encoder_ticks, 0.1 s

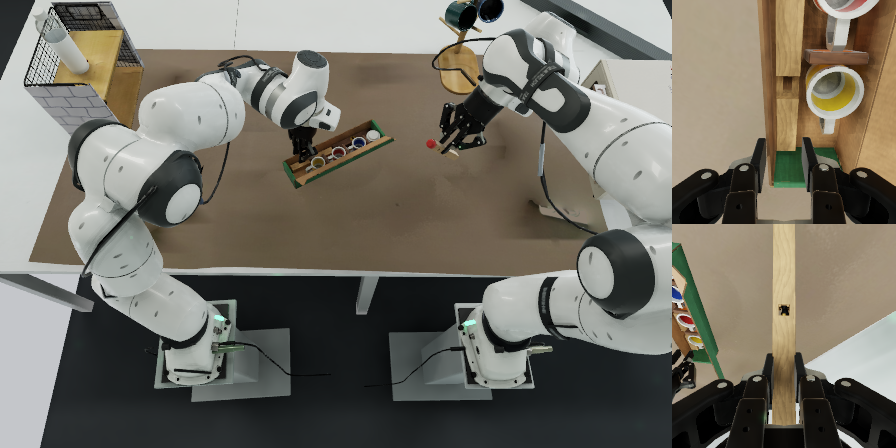R joints 7 -21 0 -132 29 100 53, 378 -236 236, -22 46 -86, -82 -56 -8, 18. L joints -32 11 -6 -118 7 120 22, 462 135 63, -9 16 -98, -86 -50 0, 32. Camera -203 21 1079, 40 0 -92, 1 -100 0
2128,1815,2043,542,2379,3184,2656,18,1685,2172,1982,711,2128,3417,2295,32

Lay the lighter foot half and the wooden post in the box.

2138,1690,2110,427,2363,3269,2738,0,1689,2164,1980,701,2127,3415,2300,31
